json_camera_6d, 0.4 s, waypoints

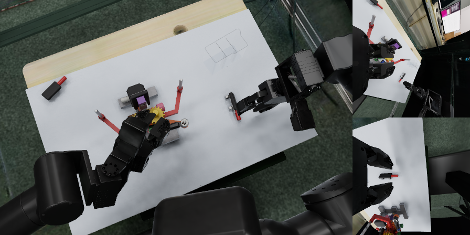R 215 -20 1028, -37 37 85, -89 11 -44, 48. L -50 4 865, 35 -53 77, 89 45 -10, 15. Camera 1046, 1 -28 -96
{"right": {"position": [0.215, -0.020, 1.028], "rotation": [0.252, 0.923, -0.292, -0.894, 0.107, -0.435], "gripper": 0.048}, "left": {"position": [-0.050, 0.004, 0.865], "rotation": [0.295, -0.721, -0.627, 0.889, 0.448, -0.097], "gripper": 0.015}}

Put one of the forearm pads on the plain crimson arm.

{"right": {"position": [0.215, -0.019, 1.031], "rotation": [0.263, 0.921, -0.288, -0.893, 0.119, -0.433], "gripper": 0.048}, "left": {"position": [-0.050, 0.004, 0.865], "rotation": [0.295, -0.721, -0.627, 0.889, 0.447, -0.096], "gripper": 0.016}}
